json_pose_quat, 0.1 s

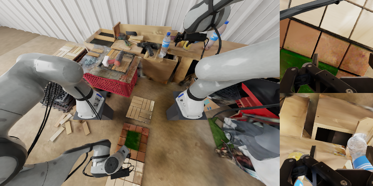R 394 -339 605, 31 -1 -95, 9 100 2, 88. L -416 152 95, -6 0 -100, -14 99 1, 88. Camera -261 1 987, 48 0 -88, 0 -100 0
{"right": {"position": [0.394, -0.339, 0.605], "rotation": [0.156, 0.043, 0.987, 0.001], "gripper": 0.088}, "left": {"position": [-0.416, 0.152, 0.095], "rotation": [0.029, 0.069, -0.997, -0.002], "gripper": 0.088}}

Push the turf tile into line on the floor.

{"right": {"position": [0.404, -0.301, 0.544], "rotation": [0.130, 0.058, 0.990, 0.003]}, "left": {"position": [-0.398, 0.161, 0.101], "rotation": [0.028, 0.156, -0.987, 0.001]}}
